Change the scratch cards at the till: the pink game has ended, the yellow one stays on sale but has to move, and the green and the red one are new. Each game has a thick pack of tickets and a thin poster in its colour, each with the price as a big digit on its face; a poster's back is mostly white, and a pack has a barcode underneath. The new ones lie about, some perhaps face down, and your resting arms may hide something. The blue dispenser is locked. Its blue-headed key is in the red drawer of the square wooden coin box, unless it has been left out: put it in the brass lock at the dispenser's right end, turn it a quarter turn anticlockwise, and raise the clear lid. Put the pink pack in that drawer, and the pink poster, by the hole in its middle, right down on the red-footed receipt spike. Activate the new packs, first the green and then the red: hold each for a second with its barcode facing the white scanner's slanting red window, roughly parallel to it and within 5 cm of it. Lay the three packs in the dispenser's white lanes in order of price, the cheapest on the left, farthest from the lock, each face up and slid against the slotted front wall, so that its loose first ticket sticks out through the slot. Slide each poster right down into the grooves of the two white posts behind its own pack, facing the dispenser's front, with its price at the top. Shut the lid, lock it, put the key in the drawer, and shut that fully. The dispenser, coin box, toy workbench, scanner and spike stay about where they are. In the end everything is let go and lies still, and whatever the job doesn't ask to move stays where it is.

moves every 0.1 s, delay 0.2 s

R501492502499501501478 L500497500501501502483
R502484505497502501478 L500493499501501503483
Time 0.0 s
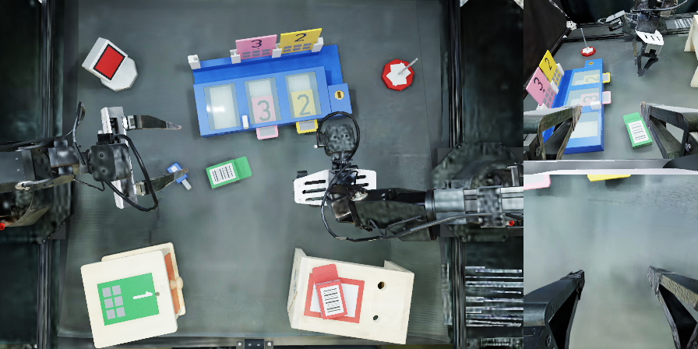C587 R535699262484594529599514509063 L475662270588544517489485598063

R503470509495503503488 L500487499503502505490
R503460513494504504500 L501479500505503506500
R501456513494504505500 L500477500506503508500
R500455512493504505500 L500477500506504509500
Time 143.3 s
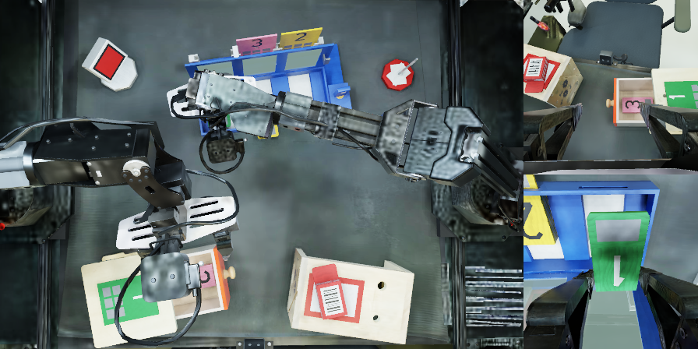C587 R485692300495598519401498484043 L485645226519574435598492520062

R508518504499501497490
R508516504499501497490
R508514504499501496490
R508513504499501496490
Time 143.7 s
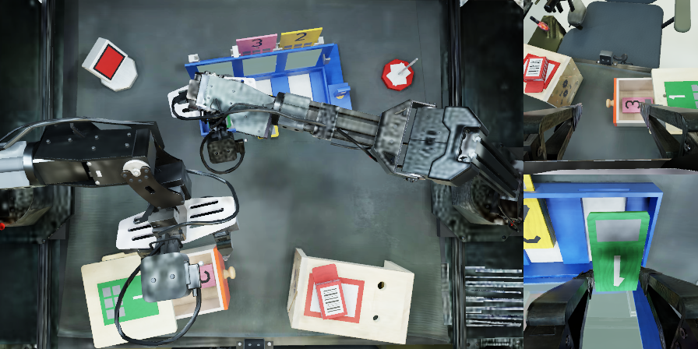C587 R485694300495598519401498483043 L485645226519574435598492520062

R507512504499501497490
R507511504499501497490
R506510504499501497490
R504507502
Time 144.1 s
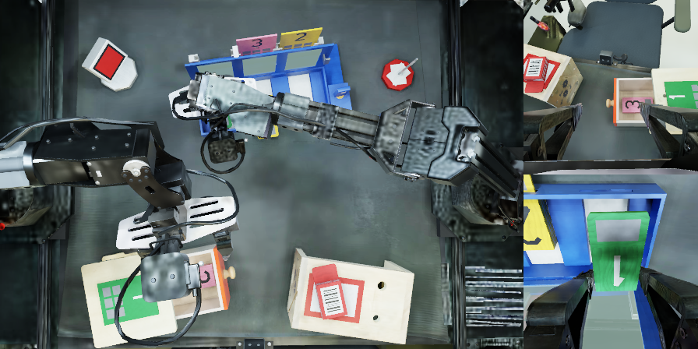C587 R486695301496598519401499484043 L485645226519574435598492520062

R503504501
hold
hold
hold
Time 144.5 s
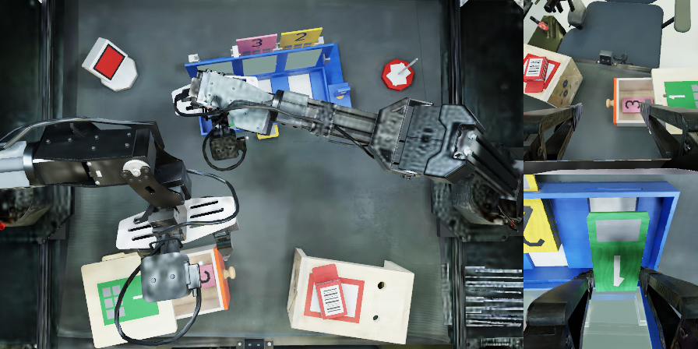C587 R487697301498598519401501485043 L485645226519574435598492520062

R500502500
R501504501499500501490
R501507501
R501508503
R500506503
R501506503
R500507502
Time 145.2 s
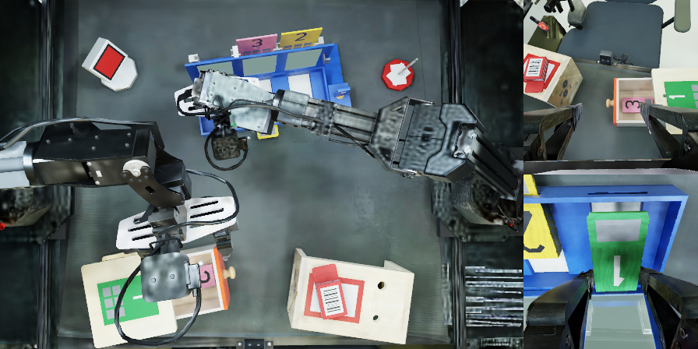C587 R488700302498598518401500485043 L485645226519574435598492520062

R500507502
R500506502
R500505501
R500504501
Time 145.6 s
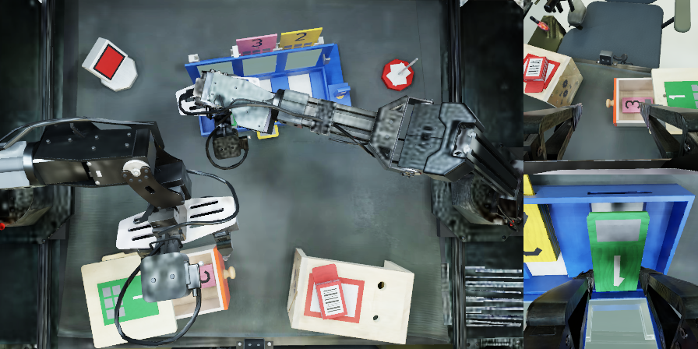C587 R488702302497598518401500485043 L485645226519574435598492520062

R500503501
hold
hold
hold
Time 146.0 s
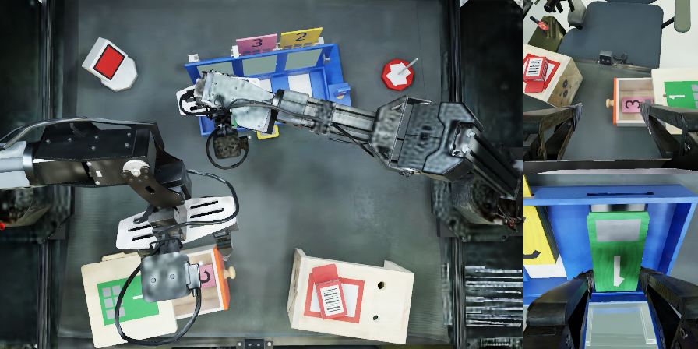C587 R488703302497598518401500485043 L485645226519574435598492520062

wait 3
R500501500499500500505
R500502500
R500503500
R499504500
R499505500
R499507499
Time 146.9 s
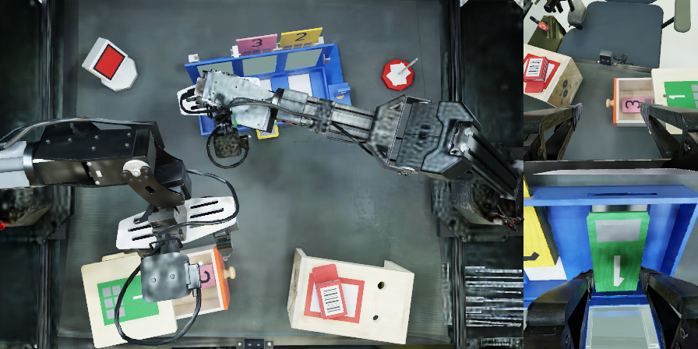C587 R488704302497599517401500485044 L485645226519574435598492520062

R500505500
R500505500
R501507499
R501508499
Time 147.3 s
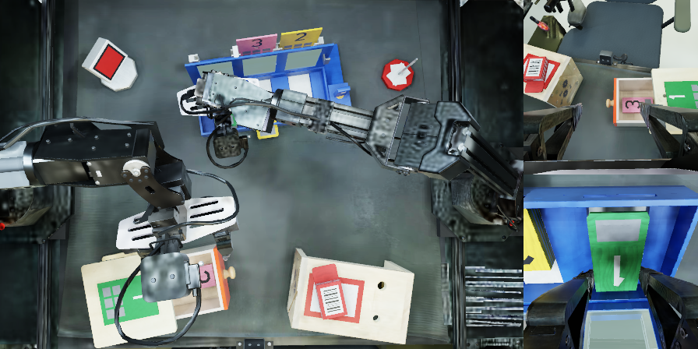C587 R487705302497599517401499484044 L485645226519574435598492520062

R500500500
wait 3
R500501499
R500502498
R500501495
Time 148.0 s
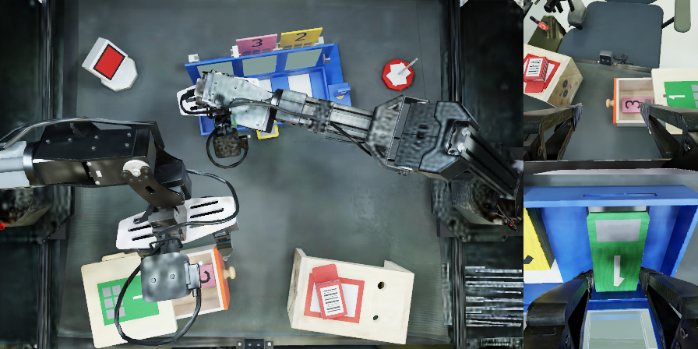C587 R487705302497599517401500484044 L485645226519574435598492520062

R500501493
R500501493
R500501490
R501501489
R501501488
R501500487
R501501485
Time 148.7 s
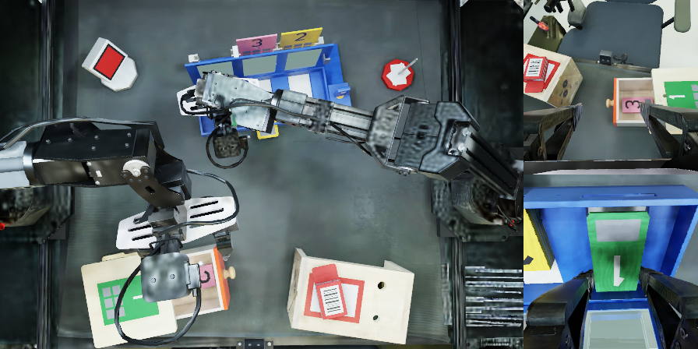C587 R487705302497598517401499485044 L485645226519574435598492520062

R501500483
R501500481
R501500482
R501500482
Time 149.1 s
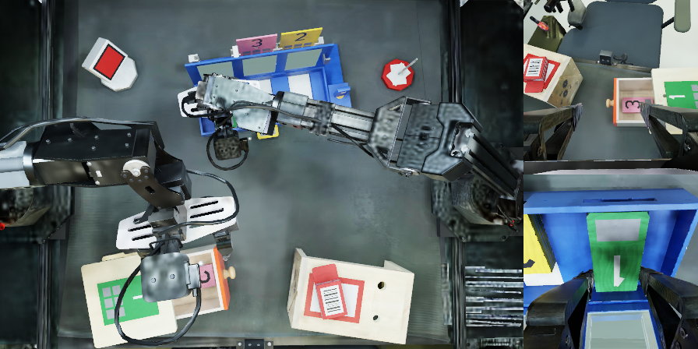C587 R488705301496598518401499485044 L485645226519574435598492520062

R501500482
R501500481
R501500482
R501500482
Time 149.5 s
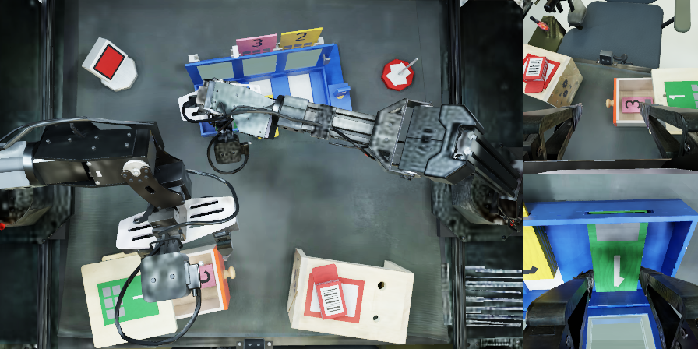C587 R488705299496598518401499485044 L485645226519574435598492520062

R501500481
R501500481
R501500481
R501500482
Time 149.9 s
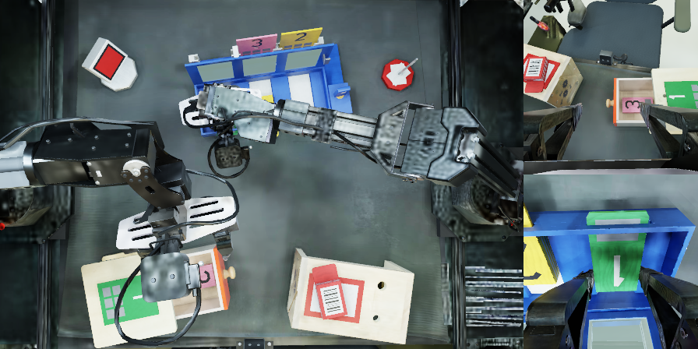C587 R488705297497598518401499485044 L485645226519574435598492520062

R501500484
R501500486
R501500487
R500500487
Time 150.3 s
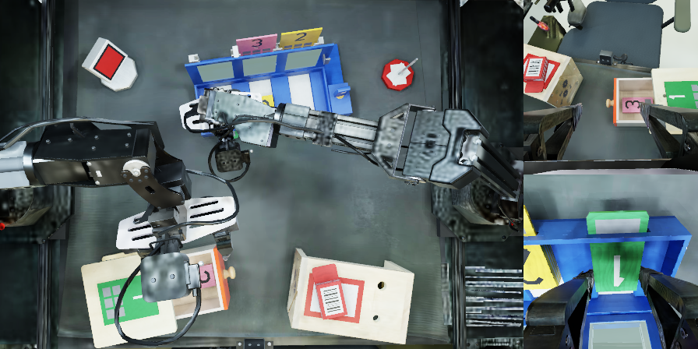C587 R488705296497598518401499485044 L485645226519574435598492520062

R500500488
R500500488
R500500487
R500500489
R500500489
R500500490
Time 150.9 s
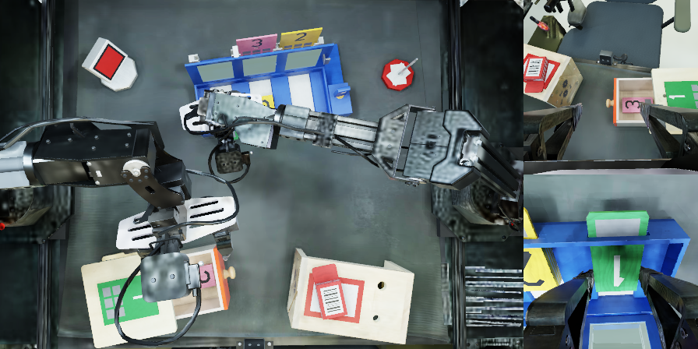C587 R488705295497598517401499485044 L485645226519574435598492520062

R500500490
R500500491
R500500491
R500500489
R499499487
R499499485
R499498484
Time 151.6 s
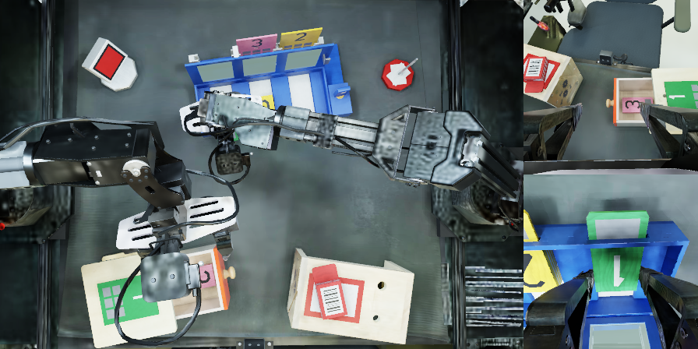C587 R489705294497598517401499486044 L485645226519574435598492520062

R499499486
R499499487
R498498487
R499499487
